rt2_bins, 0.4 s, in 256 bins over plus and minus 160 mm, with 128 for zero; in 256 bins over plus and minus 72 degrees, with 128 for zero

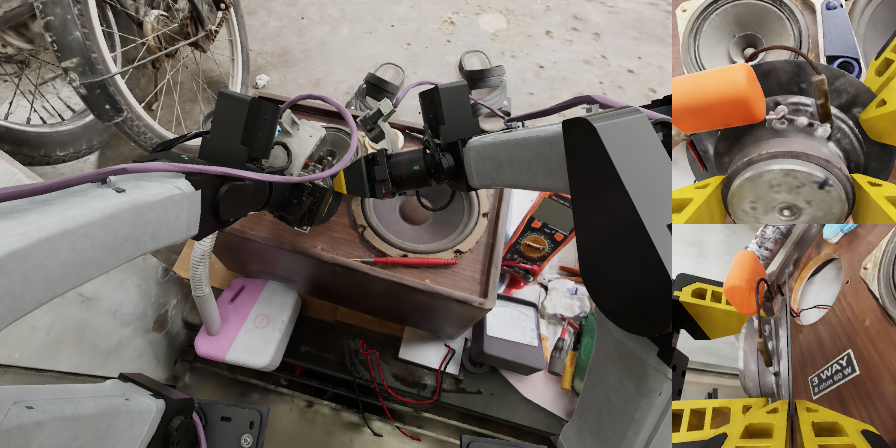R 358 61 79, -7 93 -35, 52 -27 -81, 3. L 342 122 82, 53 -24 -81, -43 -90 -1, 59. Camera 45 2 565, 45 11 -89, 12 -99 -6

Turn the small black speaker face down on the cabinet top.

0 128 127 128 129 129 127 255 128 128 128 128 129 128 204
